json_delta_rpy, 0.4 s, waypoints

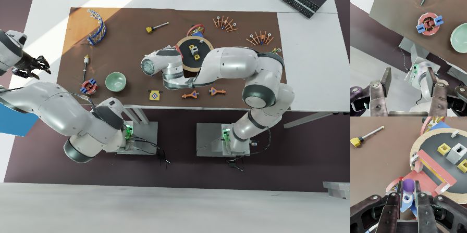R 411 74 200, 68 -18 -71, -27 -96 -1, 20. L 168 650 367, 1 -1 -100, 51 -86 1, 55. Camera -219 11 1142, 25 1 -97, 3 -100 0

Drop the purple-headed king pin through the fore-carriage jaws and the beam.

{"right": {"position": {"x": 1.8, "y": 2.8, "z": -22.7}, "rotation": {"roll": 1.0, "pitch": 2.0, "yaw": 0.2}, "grip": 0.00}, "left": {"position": {"x": -0.2, "y": -0.3, "z": 0.1}}}
